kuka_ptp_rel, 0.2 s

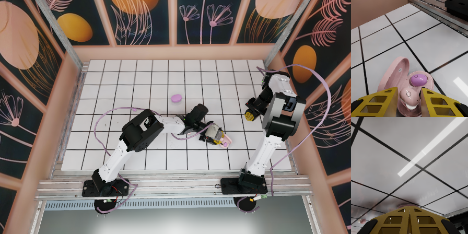R joints -18 117 91 -84 -12 30, 302 -365 83, -26 30 -92, -77 -64 1, 0. L joints -56 136 85 13 49 46, 214 -222 43, -33 -85 -40, -86 45 -25, 19. Camera -164 1 953, 48 -1 -88, -2 -100 0

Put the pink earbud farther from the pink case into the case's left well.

L: PTP_REL {A1 0.03, A2 0.12, A3 0.25, A4 -0.15, A5 0.15, A6 0.03}
L: GRIP(17.2)
